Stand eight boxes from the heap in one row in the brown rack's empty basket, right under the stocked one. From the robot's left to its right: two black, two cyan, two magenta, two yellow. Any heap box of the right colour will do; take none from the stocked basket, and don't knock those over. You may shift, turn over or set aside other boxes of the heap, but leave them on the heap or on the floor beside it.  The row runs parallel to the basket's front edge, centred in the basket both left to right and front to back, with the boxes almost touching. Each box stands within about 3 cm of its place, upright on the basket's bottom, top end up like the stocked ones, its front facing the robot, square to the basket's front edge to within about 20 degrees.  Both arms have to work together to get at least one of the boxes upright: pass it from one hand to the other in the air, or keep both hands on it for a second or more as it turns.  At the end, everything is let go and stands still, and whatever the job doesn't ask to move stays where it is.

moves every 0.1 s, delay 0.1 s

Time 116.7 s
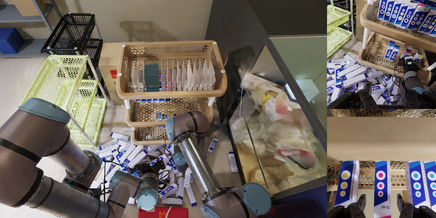C556 R525801420498527596400502498064 L487748333500571570594476524059

hold
L500503498500498500500
L497512492498493501500
L492523483496485502500
L485535472494476503500
L478544463493468504500
L472549456494461505500
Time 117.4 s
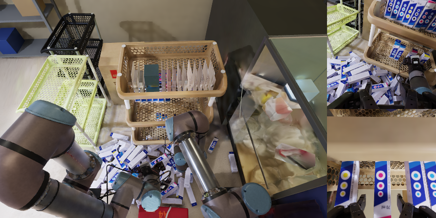C556 R525801420498527596400502498064 L485753329492573568591478534059

L468548453497457506500
L467543453500457507500
L469536457503461507500
L475526466503469506500
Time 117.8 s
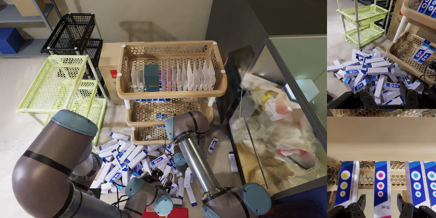C556 R525801420498527596400502498064 L477765319467574558576484563059

L483516477503479504500
L490509486502488502500
L495505493501494501500
L498502496
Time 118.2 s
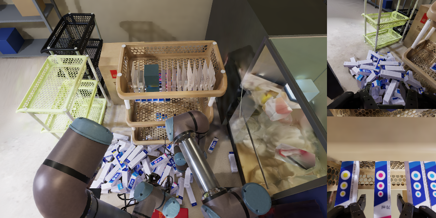C556 R525801420498527596400502498064 L472769313453572552562485577059

L499501498
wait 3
R500500498500500498500
R500501493499499494500
R501501485497497486500
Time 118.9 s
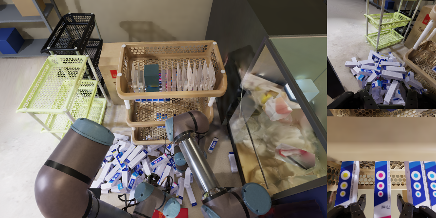C556 R525801420498527596400502498064 L472770312452571551560485578059

R501501476495495478500
R502500467493492469500
R504499458491490461500
R506498451489488455500
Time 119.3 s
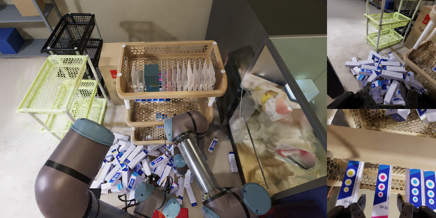C556 R525802415500531595402518494064 L472770312452571551560485578059

R509496446488485450500
R512494443487483448500
R514492442487482447500
R516490443487481448500
